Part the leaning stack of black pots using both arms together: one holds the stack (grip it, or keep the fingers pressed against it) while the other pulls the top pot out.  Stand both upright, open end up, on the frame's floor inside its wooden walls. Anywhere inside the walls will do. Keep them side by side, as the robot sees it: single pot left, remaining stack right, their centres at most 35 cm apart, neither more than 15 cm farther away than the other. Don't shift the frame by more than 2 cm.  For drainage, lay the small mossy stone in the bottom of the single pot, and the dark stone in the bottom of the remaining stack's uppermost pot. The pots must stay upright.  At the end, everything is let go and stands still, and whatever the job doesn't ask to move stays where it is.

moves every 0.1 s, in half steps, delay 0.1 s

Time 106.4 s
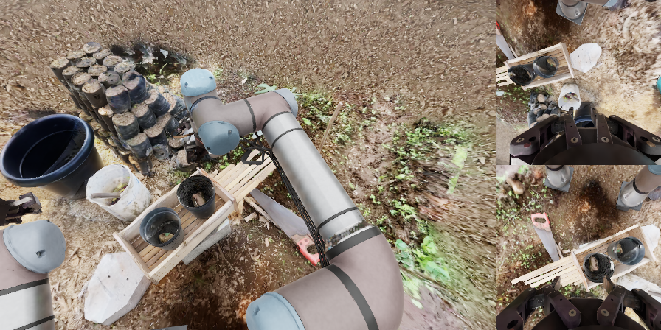C556 R473671371500600500407501463088 L369646316486591540413508451039

R508482497
R502490498
R500492498
R500494498
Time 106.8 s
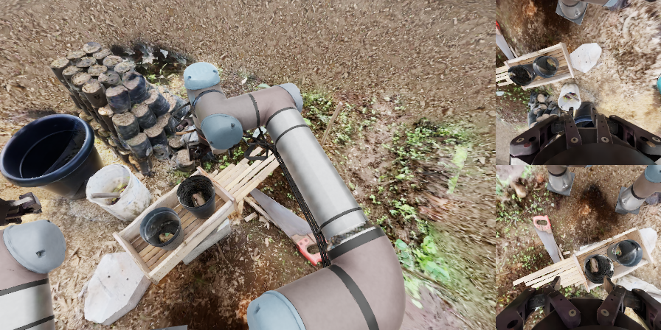C556 R474669371500600499407500463088 L369646316486591540413508451039

R500496500
hold
hold
hold
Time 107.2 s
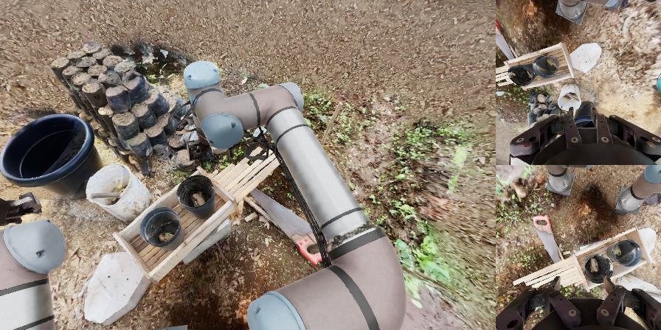C556 R474669370500600499407500463088 L369646316486591540413508451039

hold
hold
hold
hold
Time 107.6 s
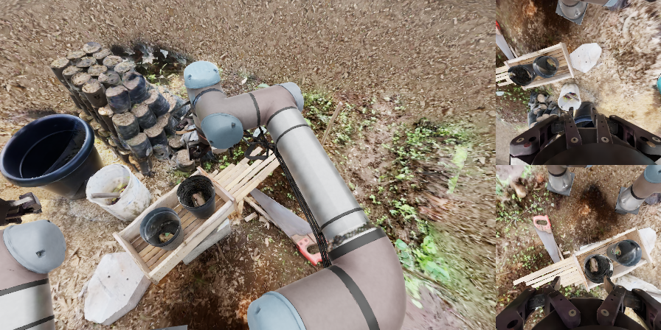C556 R474669371500600500407500463088 L369646316486591540413508451039

hold
hold
hold
hold
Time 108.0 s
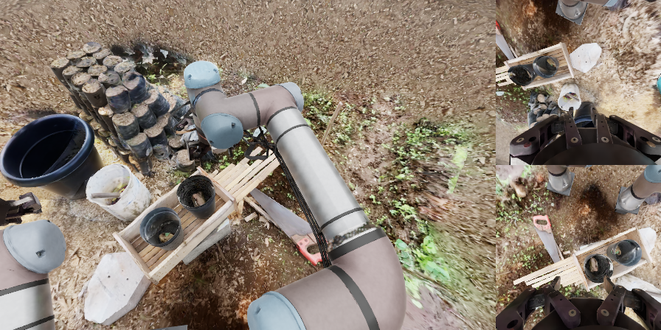C556 R474669371500600500407500463088 L369646316486591540413508451039

hold
hold
hold
hold
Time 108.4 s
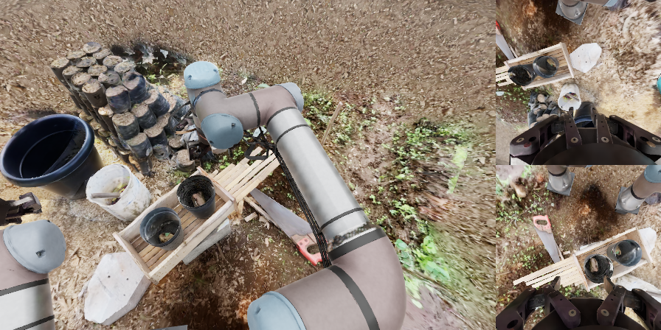C556 R474669371500600500407500463088 L369646316486591540413508451039

done
